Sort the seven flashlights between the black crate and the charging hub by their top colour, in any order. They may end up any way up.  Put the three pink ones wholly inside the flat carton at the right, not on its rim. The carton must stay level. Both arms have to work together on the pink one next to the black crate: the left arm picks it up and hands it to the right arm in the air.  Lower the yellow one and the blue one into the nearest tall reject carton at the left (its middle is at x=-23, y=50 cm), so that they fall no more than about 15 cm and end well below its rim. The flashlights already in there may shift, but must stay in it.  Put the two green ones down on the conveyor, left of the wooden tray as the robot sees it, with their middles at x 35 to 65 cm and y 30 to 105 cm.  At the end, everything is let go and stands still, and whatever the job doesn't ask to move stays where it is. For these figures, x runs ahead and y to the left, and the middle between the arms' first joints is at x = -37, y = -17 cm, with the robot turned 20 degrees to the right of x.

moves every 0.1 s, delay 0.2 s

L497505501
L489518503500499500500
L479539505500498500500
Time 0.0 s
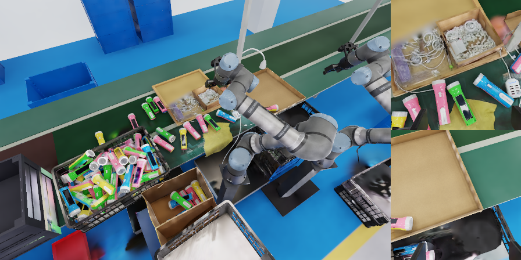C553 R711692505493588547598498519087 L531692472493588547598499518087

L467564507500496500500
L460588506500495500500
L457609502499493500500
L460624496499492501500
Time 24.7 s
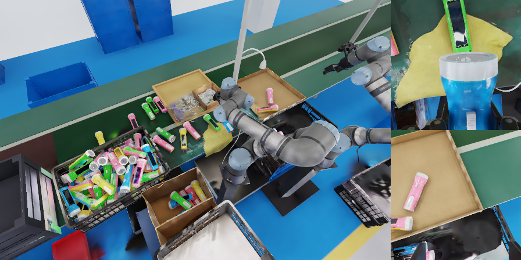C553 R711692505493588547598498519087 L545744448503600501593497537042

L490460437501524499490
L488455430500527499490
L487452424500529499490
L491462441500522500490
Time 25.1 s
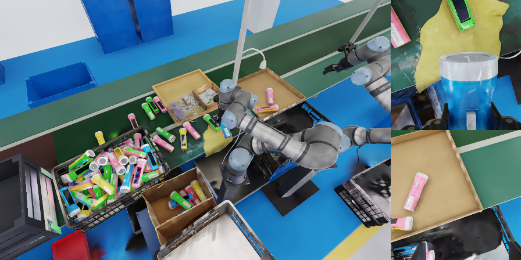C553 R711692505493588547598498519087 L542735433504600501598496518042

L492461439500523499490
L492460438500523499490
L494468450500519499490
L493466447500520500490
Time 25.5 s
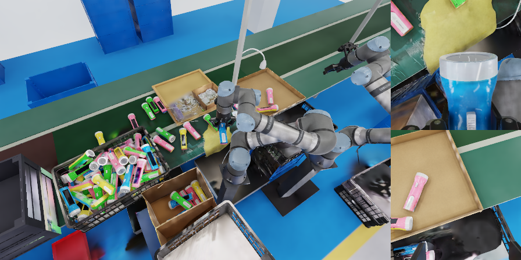C553 R711692505493588547598498519087 L538724415505600500600495495042

L495473459500516500490
L494470455500518500490
L493467450500520499490
L494473460500516499490
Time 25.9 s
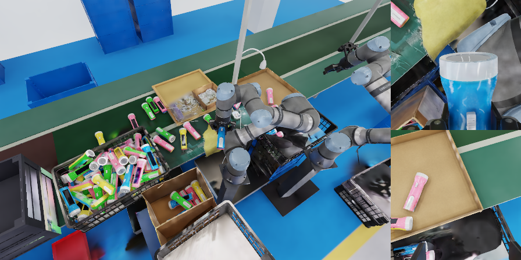C553 R711692505493588547598498519087 L536717405505600499598495482042

L497481471500511500490
L499488483500507500490
L500494492500504500490
L501497497
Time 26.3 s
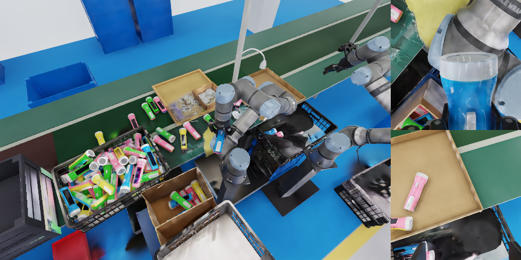C553 R711692505493588547598498519087 L534712396505600499595494470042

L501498499
hold
hold
hold
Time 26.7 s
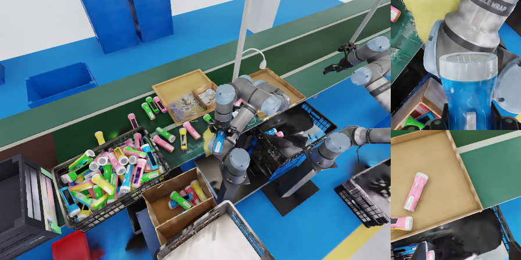C553 R711692505493588547598498519087 L534711395506600499595494468042

hold
hold
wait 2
L497500498
L490501490500501500490
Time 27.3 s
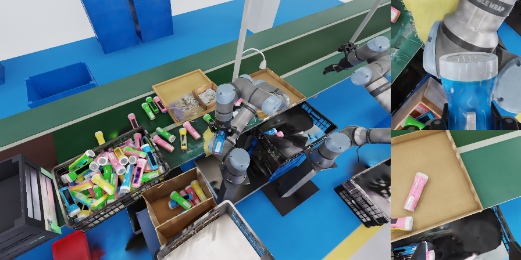C553 R711692505493588547598498519087 L535711395505600499595494468042

L479503479499504500490
L465507465500507500490
L452512451500510500490
L439519438500513500490
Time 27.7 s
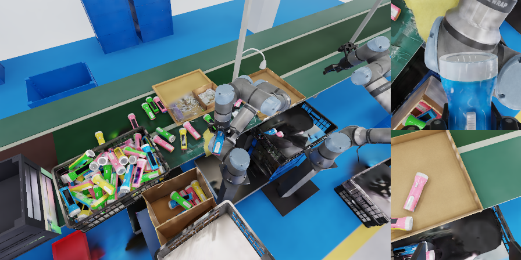C553 R711692505493588547598498519087 L530711391505600498594494465042

L429528428500515500490
L421539421499517499490
L415551416499519499490
L434543436500515499490
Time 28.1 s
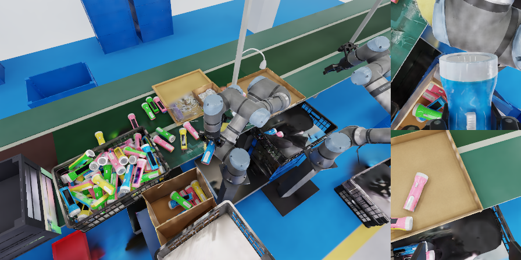C553 R711692505493588547598498519087 L517715377505600497590494456042

L434553436500516499490
L434563437500518499490
L430577434500520499490
L430590434499522499490
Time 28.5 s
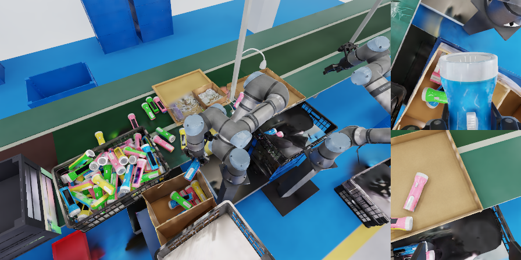C553 R711692505493588547598498519087 L497729358505600496582493443042

L447573450500517499490
L452578455500517499490
L457582461500517499490
L459589463500518499490
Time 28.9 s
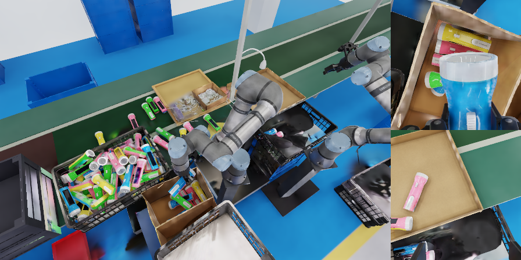C553 R711692505493588547598498519087 L482748344505600495571493430042

L463593467499518499490
L469592473499518499490
L476585480499516499490
L483574486500514499490
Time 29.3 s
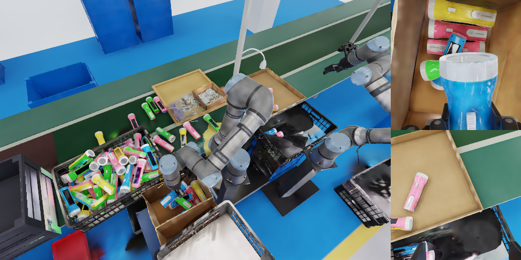C553 R711692505493588547598498519087 L474766337505600493562492422042

L488560490500512499490
L493544494500509500490
L496529497500506500490
L498517498500503500490
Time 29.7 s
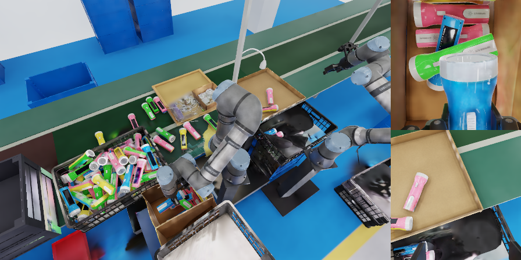C553 R711692505493588547598498519087 L469784333504600492552491415042

L500510499
L500505500
L501503500
L501502500
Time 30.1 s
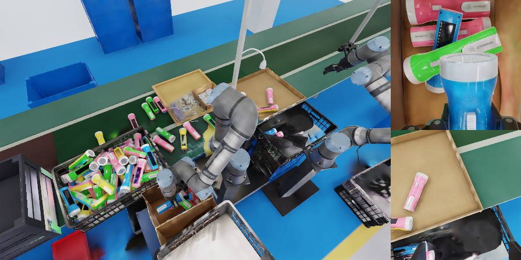C553 R711692505493588547598498519087 L469787333504600492550491414042

L501502500
hold
hold
hold
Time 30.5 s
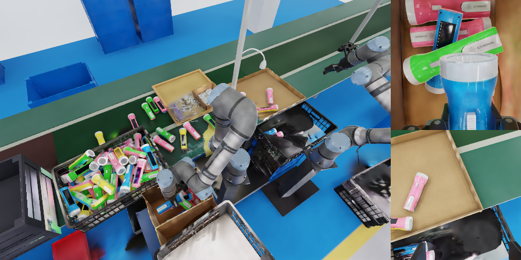C553 R711692505493588547598498519087 L469787333504600492550491414042

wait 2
L500504500
L500509500
L500514500
L500517500
L500519500
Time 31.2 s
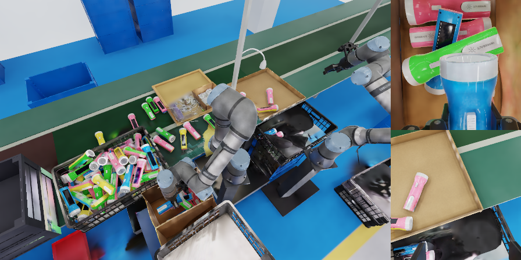C553 R711692505493588547598498519087 L469789333504600492550491414042

L500520500
L500520500
L500520500
L500518501
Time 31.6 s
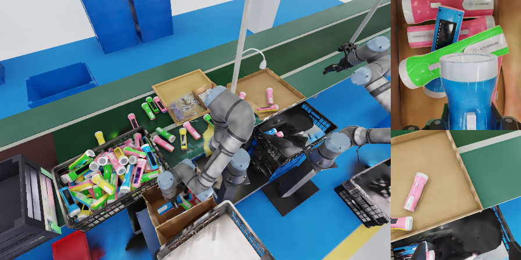C553 R711692505493588547598498519087 L469794333504600492550491414042

L500516501
L500512500500500500514
L499508500500500500514
L499505500500500500514
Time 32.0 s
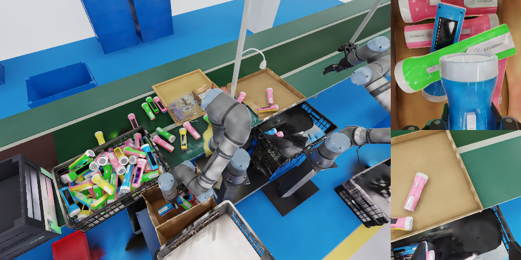C553 R711692505493588547598498519087 L469798333504600492550491414042

L499502500500500500514
L500484500500500500513
L500465501
L500443501
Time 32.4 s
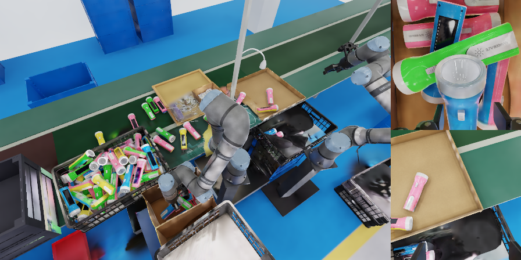C553 R711692505493588547598498519087 L469798333504600493550491414056

L500427501
L502422514500495500500
L505422526501490500500
L509430544501484501500
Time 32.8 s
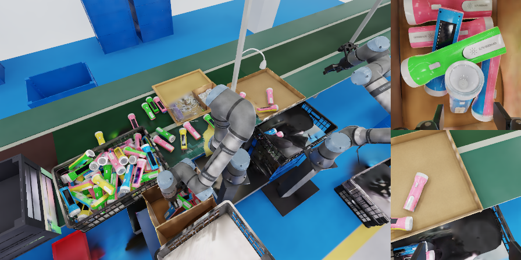C553 R711692505493588547598498519087 L469785333505600493551491414056

L513437557501479501500
L515443567501475502500
L516447572501473502500
L517449574501472502500
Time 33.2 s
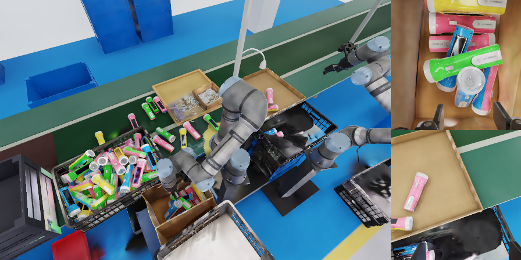C553 R711692505493588547598498519087 L472767346505600494564493424056

L517450575501471502500
L517451576501471502500
L514463558501478501500
L514463558501478501500
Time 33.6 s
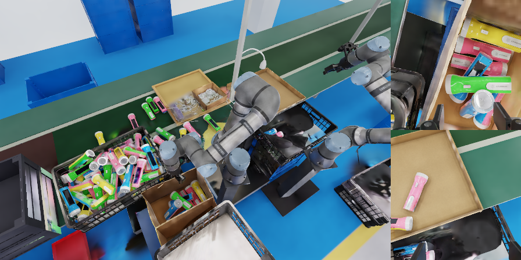C553 R711692505493588547598498519087 L475757362504600496579494439056

L514462559501478501500
L515458565501476502500
L515457567501475502500
L515457566501475502500
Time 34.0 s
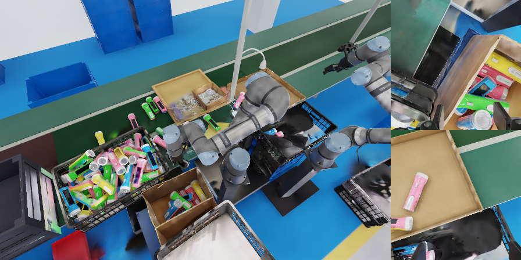C553 R711692505493588547598498519087 L478748376504600498589495455056

L512467550501481502500
L509477533500487501500
L505487519500493501500
L503493510500497500500
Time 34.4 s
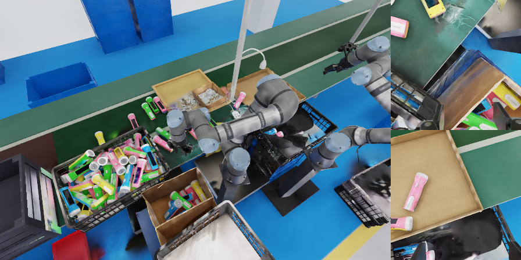C553 R711692505493588547598498519087 L481739390503600499596497472056

L501496505
L501497502
L500498501
hold
